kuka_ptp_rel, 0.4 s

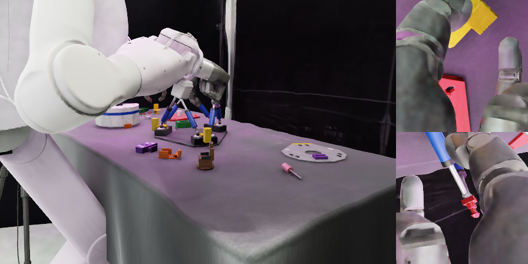R joints -12 -32 78 133 -131 18 -34, 364 -142 136, 31 39 -87, -89 43 -12, 31, tips -51 -77 196, -48 -115 195, -27 -78 95, -8 -80 90, 11 -87 79. L joints 101 -41 -71 47 -92 -28 8, 572 501 62, 23 42 -88, 95 -29 11, 32, tips -51 74 194, -50 116 194, -30 81 94, -8 84 90, 10 90 79. Camera -225 -891 267, 58 78 -22, 80 -60 0

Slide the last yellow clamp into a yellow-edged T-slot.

R: GRIP(34.3)
L: PTP_REL {A1 -2.06, A2 0.76, A3 0.53, A4 -1.97, A5 0.71, A6 -0.37, A7 0.19}
L: GRIP(39.6)
L: SET_thumb({thumb_x -1.4, thumb_y -2.9, thumb_z 0.8})
L: SET_index({index_x -1.0, index_y 2.5, index_z 0.7})
